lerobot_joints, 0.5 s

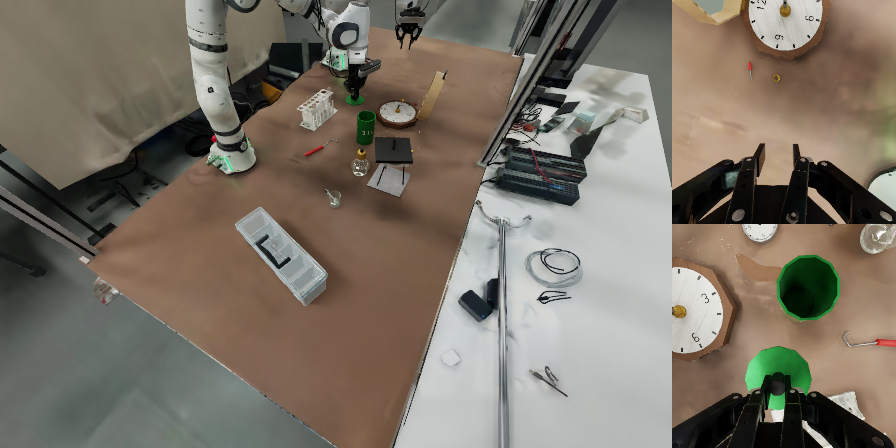R joints 49 16 6 -115 -3 131 77, 329 -18 161, 0 0 -100, -32 -95 0, 21. L joints -25 -19 10 -147 4 129 51, 404 420 230, 0 -1 -100, -93 -36 0, 38. Camera 852 -1125 857, -29 49 -82, 88 48 -2
{"right_j1.pos": 49.4, "right_j2.pos": 16.2, "right_j3.pos": 6.3, "right_j4.pos": -114.5, "right_j5.pos": -2.8, "right_j6.pos": 130.9, "right_j7.pos": 77.2, "right_grip.pos": 24, "left_j1.pos": -24.8, "left_j2.pos": -18.8, "left_j3.pos": 9.6, "left_j4.pos": -147.3, "left_j5.pos": 4.3, "left_j6.pos": 128.6, "left_j7.pos": 51.4, "left_grip.pos": 43}

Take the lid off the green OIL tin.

{"right_j1.pos": 50.6, "right_j2.pos": 27.9, "right_j3.pos": 5.4, "right_j4.pos": -116.1, "right_j5.pos": -5.3, "right_j6.pos": 144.6, "right_j7.pos": 79.0, "right_grip.pos": 0, "left_j1.pos": -24.8, "left_j2.pos": -18.8, "left_j3.pos": 9.6, "left_j4.pos": -147.3, "left_j5.pos": 4.3, "left_j6.pos": 128.6, "left_j7.pos": 51.4, "left_grip.pos": 43}
